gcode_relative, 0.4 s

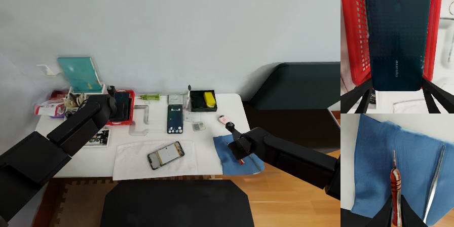R 399 -253 28, 2 -1 -100, 42 -91 2, 12. L 544 263 77, 21 0 -98, 5 -100 1, 74. Base. Camera 217 25 669, 50 0 -86, 0 -100 0

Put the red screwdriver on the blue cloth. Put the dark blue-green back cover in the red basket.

T1 G91 G1 X-3.9 Y-0.1 Z-2.2 A0.2 B0.6 C-0.1 S3.8
T2 G91 G1 X-0.5 Y9.9 Z-10.9 A0.9 B0.6 C0.4 S66.7
